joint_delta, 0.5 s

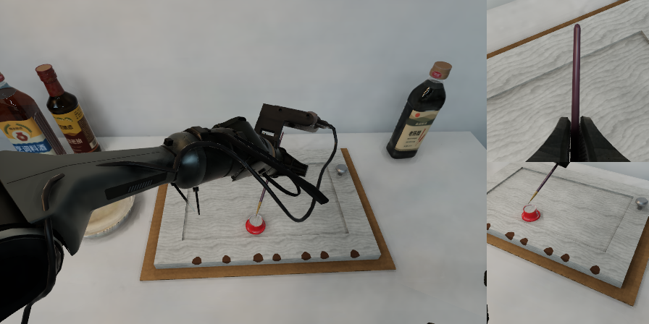R joints 29 0 -16 -1 46 0, 126 -222 199, 77 45 -45, 51 -86 0, 99. L joints -44 116 -85 28 24 -41, 423 -40 121, 60 -28 -75, -42 -91 0, 4. Camera 17 15 540, 70 1 -72, -1 -100 -2

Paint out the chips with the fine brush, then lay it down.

R500500500500500500501 L499511521543472454496
